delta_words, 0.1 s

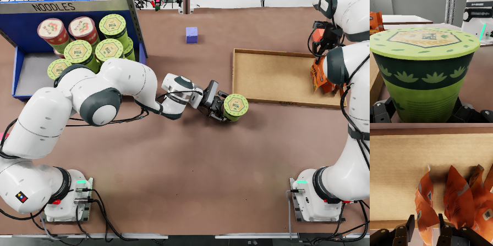R 637 929 647, -5 82 -57, 100 0 -9, 41. L 215 1008 423, 89 31 -33, -34 -2 -94, 79. Camera 1034, -1 94 35, 100 1 0

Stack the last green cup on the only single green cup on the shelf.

R right 0 close 1 L left 1 up 17 near 2 tipaway 0 close 40
